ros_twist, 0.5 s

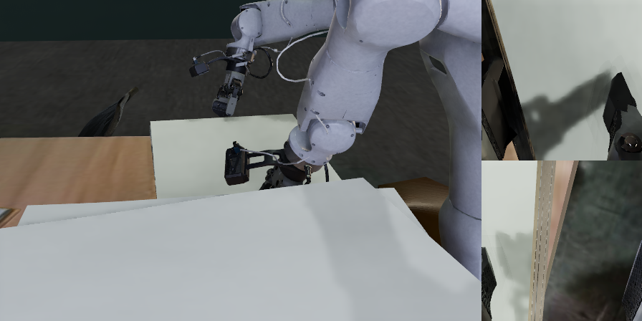R 446 -564 50, 28 39 -88, 22 -91 -34, 85. L 390 -43 45, 39 -39 -83, -7 -91 40, 60. Camera 499 988 579, -6 -92 -39, -100 6 0

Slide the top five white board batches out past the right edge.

right_twist: {linear: {x: 0.000, y: 0.000, z: 0.000}, angular: {x: 0.00, y: 0.00, z: 0.00}}
right_gripper: {position: 0.085}
left_twist: {linear: {x: 0.004, y: -0.007, z: 0.005}, angular: {x: -0.04, y: -0.03, z: -0.02}}
left_gripper: {position: 0.060}
